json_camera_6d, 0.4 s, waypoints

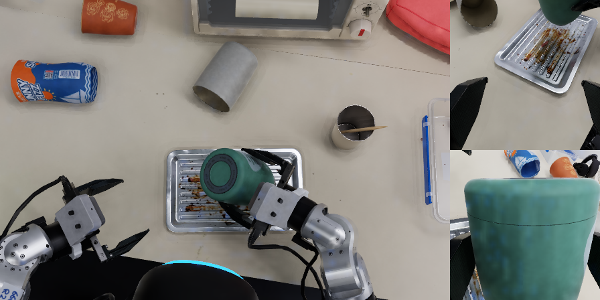R 17 42 857, -81 -44 40, 44 -89 -9, 78. L -141 87 857, 80 -33 50, 48 85 -21, 81. Camera 940, 0 -25 -97
{"right": {"position": [0.017, 0.042, 0.857], "rotation": [-0.394, -0.107, -0.913, 0.443, -0.892, -0.087], "gripper": 0.078}, "left": {"position": [-0.141, 0.087, 0.857], "rotation": [0.351, -0.409, -0.842, 0.484, 0.849, -0.211], "gripper": 0.081}}

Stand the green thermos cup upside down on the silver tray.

{"right": {"position": [0.018, 0.039, 0.853], "rotation": [0.011, -0.118, -0.993, 0.623, -0.776, 0.099], "gripper": 0.037}, "left": {"position": [-0.141, 0.087, 0.858], "rotation": [0.353, -0.411, -0.841, 0.483, 0.850, -0.212], "gripper": 0.082}}
